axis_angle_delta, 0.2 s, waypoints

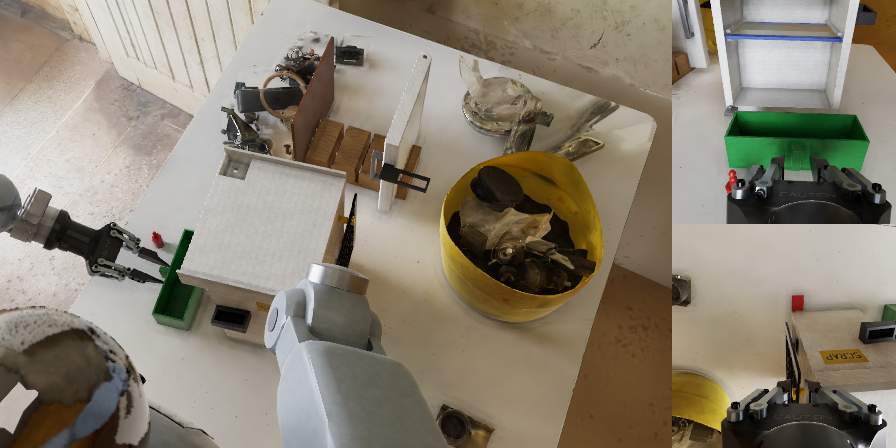R 325 -62 260, 35 20 -92, -24 96 12, 16. L 329 258 30, 22 -86 -47, -97 -25 0, 29. Camera 43 -229 1156, 40 22 -89, 47 -88 0

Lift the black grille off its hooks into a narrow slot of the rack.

right position: 0.6 0.4 -1.7; rotation: -0.44 0.12 0.89 0.3; gripper: 1.6
left position: 0.1 0.0 0.5; rotation: -0.56 -0.83 -0.03 0.8; gripper: 3.0
